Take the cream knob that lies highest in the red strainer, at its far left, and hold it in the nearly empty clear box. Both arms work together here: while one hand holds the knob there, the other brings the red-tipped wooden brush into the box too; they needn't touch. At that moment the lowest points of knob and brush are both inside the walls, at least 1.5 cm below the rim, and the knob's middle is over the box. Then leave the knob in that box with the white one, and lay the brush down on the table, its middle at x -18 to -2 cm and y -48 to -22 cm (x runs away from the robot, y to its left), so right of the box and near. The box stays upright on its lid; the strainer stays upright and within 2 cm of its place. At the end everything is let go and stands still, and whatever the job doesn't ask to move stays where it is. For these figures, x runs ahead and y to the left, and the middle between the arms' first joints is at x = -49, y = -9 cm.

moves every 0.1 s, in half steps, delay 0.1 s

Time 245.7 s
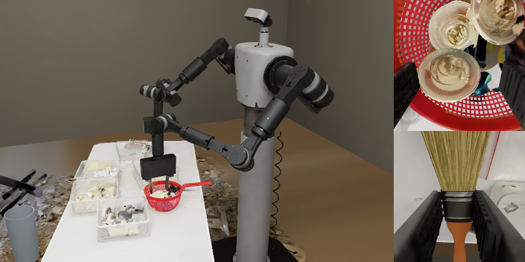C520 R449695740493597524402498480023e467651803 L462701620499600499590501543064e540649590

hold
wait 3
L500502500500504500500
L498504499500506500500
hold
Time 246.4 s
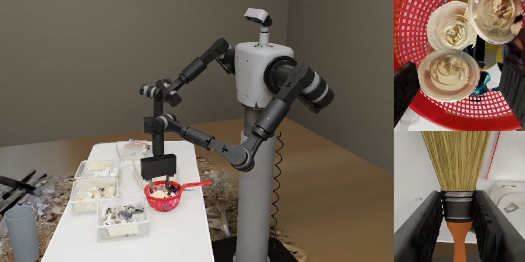C520 R449695740493597524402498480023e467651803 L462701620499600500591501541064e540649589

L498502499500504500500
L498504499500506500500
L498504499500506500500
L499504497500506500500
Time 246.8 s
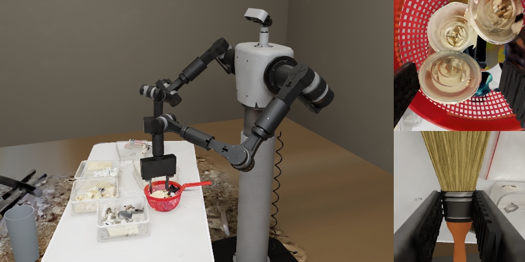C520 R449695740493597524402498480023e467651803 L461702620499600500592501539064e540649589

L499504497500506500500
L501504498
L500504500500504500500
L498504499500506500500
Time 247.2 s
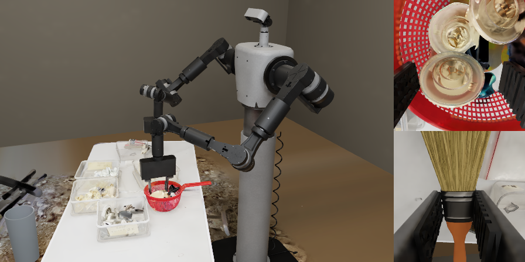C520 R449695740493597524402498480023e467651803 L461702620498600500594502535064e540648589

L498506499
L498506499500504500500e501506509
L498504499500506500500
L501506498
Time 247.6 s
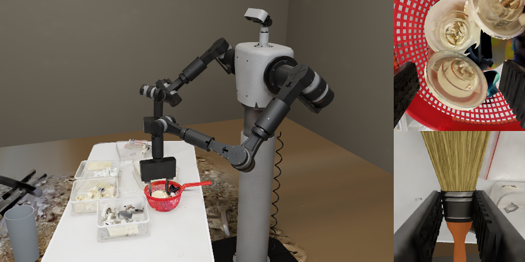C520 R449695740493597524402498480023e467651803 L461704619499600499595501532064e540649589

hold
L500504500
L498504499500504500500
L500504500
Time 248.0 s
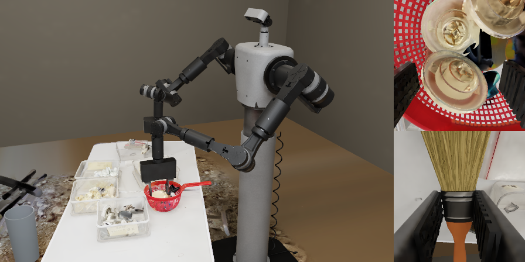C520 R449695740493597524402498480023e467651803 L461705619499600499595501531064e540649589

L500504500
L497504501
L497504501
hold
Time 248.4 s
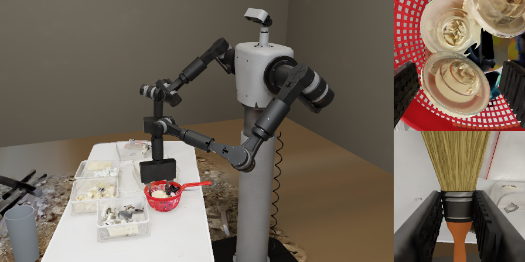C520 R449695740493597524402498480023e467651803 L461706619499600500595501531064e541649590

L500504500
L500504500
L500504500
L500504500
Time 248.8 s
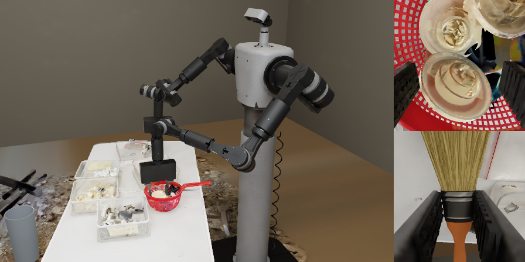C520 R449695740493597524402498480023e467651803 L461706619499600500595501531064e541650590

L500504500
L500504500
L500504500
hold
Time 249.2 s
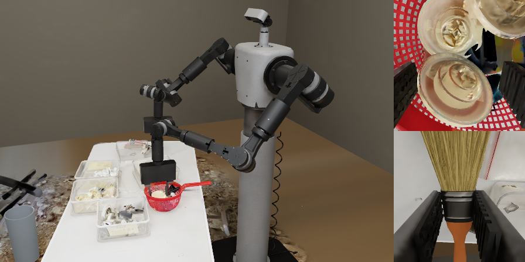C520 R449695740493597524402498480023e467651803 L461707619499600500595501531064e541650590

hold
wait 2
L500500500500510500500
L501500498500518500500
L501500496500528500500
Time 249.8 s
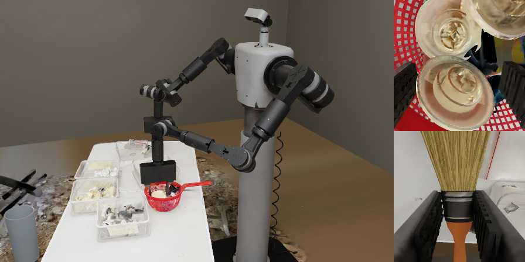C520 R449695740493597524402498480023e467651803 L461708620499600500597501526064e541650589

L501502496500538500500
L500502494500540500500
L500502494498536499500e502502501
L499502496498524499500e504510508
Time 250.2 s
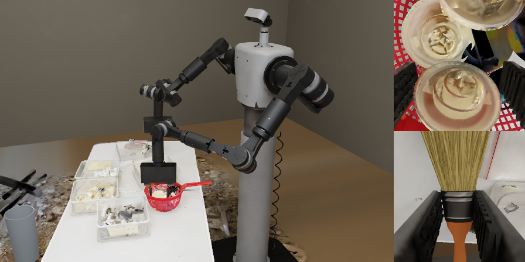C520 R449695740493597524402498480023e467651803 L462708618499600499600501494064e541649588

L502504501500516500500
L501504503502518501500
L500502500500512500500
hold
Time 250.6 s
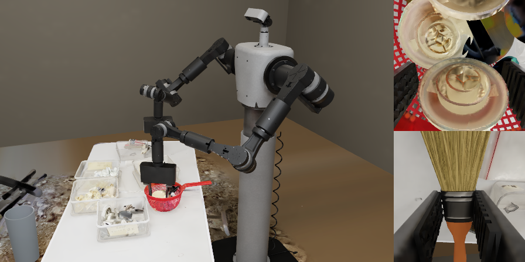C520 R449695740493597524402498480023e467651803 L461709619499600500599501484064e541649588

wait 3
L501500496
L502500494
L502500494500500500476
L501500498500500500476
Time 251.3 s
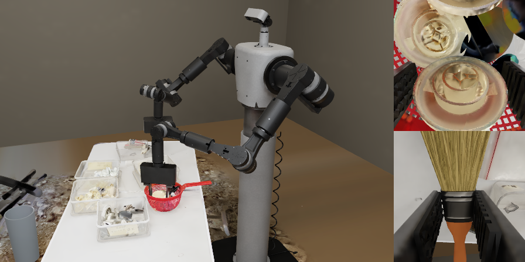C520 R449695740493597524402498480023e467651803 L462709618499600500599500483061e541649588

L500500500500500500482
L500500500500500500482
L500500500500500500482
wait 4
L500492500
L500486500
L498472499
L498460499
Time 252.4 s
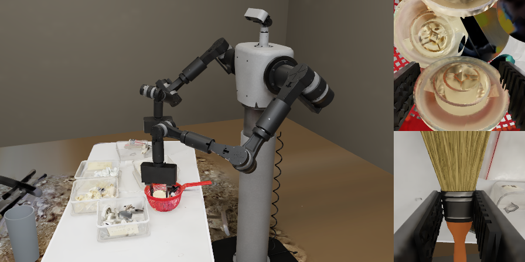C520 R449695740493597524402498480023e467651803 L462708618500600500599500483058e541648587

L497452503502498501490e495494502
L498448506504496501490e496496505
R496500494502496501490 L499452527511490504490
R490500488503494503490 L498456546517486506490
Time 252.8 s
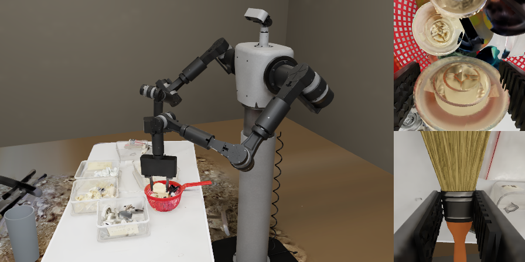C520 R449695740493597525402498479023e466650802 L462697619499600503599501487058e540648588

R482498472505490504490 L498468570525484507490
R478496462507484505490 L498478587530480507490
R471492451508480507490 L501490603534476506490
R466492443510478508490 L501498613535476509490
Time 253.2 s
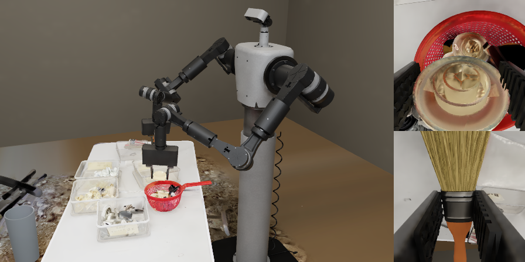C520 R445695735488595527405496471023e466647797 L462691633493598519600507501058e542652592

R463492438510476508490 L503504620535474509490
R462490435510474508490 L504504623538474507490
R462490435512474509490 L505512621538476507490
R462490435512474509490 L505520619536476507490
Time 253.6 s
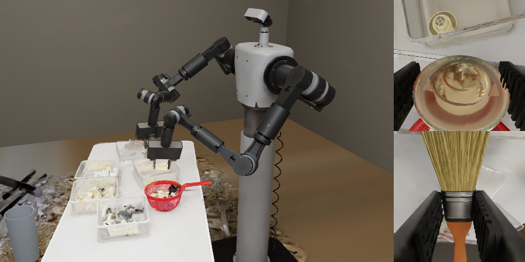C520 R435694721475591532413494451023e466638782 L461691661478587544596511526058e550666604

R467490439510478508490 L507526609532478505490
R471490445510480508490 L508526599530480505490
R478494456509482505490 L507524579525484503490
R483494464505486504490 L507524562518488502490
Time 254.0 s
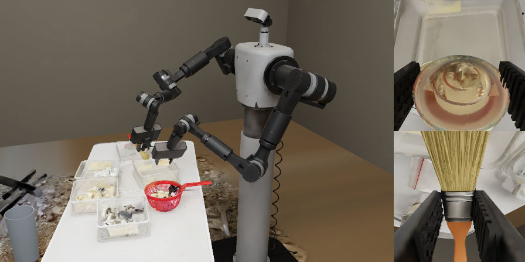C520 R428693710466588534422494437023e468631771 L461696681467575557591508542058e559677616

R490496479503494503490 L504514536510492502490e520514503
R497498490 L505508517e507502481
R499498496 L502504501
hold
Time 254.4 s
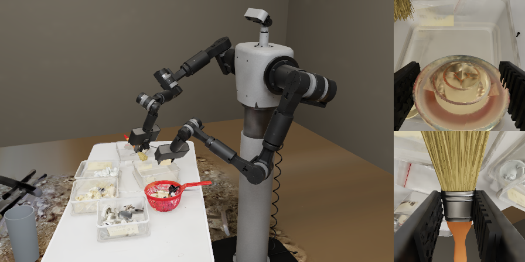C520 R427693707464587534424494435023e469628767 L462698686464572560589506545058e563680619

hold
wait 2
L500508500
L500514500
R500502500 L500524500
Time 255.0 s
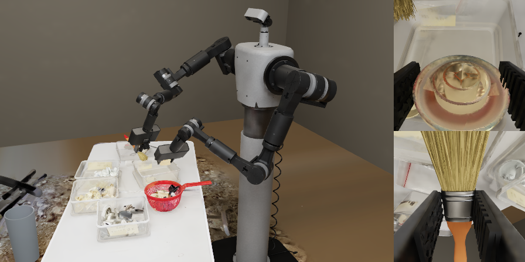C520 R427693707463587534424493435023e469628767 L461698686464571560589506546058e563680618

L500534500e509502482
R503510497502498501490 L502538501e509502480
R504518495505498504490 L501540496
R507526492508500507490 L501530498
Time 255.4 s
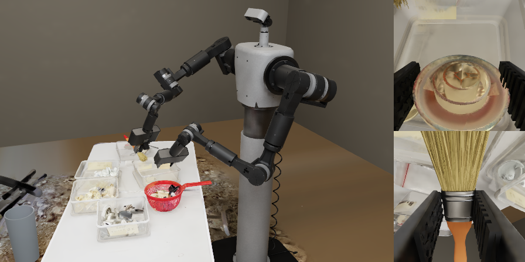C520 R427693707462586535425493435023e470628766 L461704686463571560589507546058e565680616

R510532489510500508490 L502520501
R513534488509500505490 L502510501
R513534488509498505490 L502504501
R510526491507498505490 Le497496484
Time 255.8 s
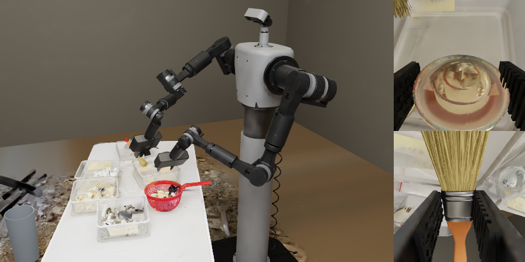C520 R428699705458581540425493434023e475629760 L461707686463571560589507546058e566680616

R511518493506500502490 Le498496482
R506508496 L499502496
R503502497
hold
